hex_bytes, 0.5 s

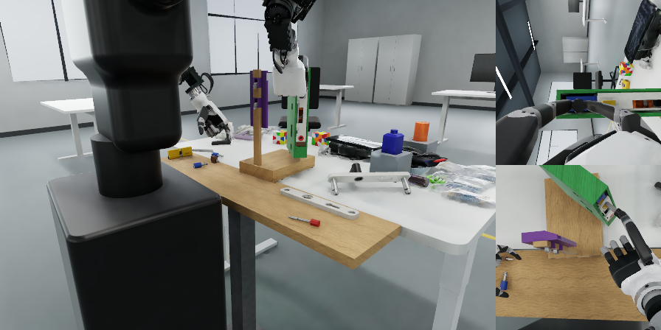R 160 39 899, 46 4 89, -2 100 -4, 13, tips -3 119 202, -4 153 207, -13 120 143, -34 125 145, -52 130 146. L -111 226 1042, 10 65 -75, 76 43 48, 93, tips 10 78 206, 12 190 214, 20 120 144, 41 126 145, 59 131 145. Camera 348, 0 30 95, 100 1 0

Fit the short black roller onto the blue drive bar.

80180D7F97FA802802FFF800800800800800800800800800800800800800800800800800800800800800148800800800800800800800800800800800800800800800
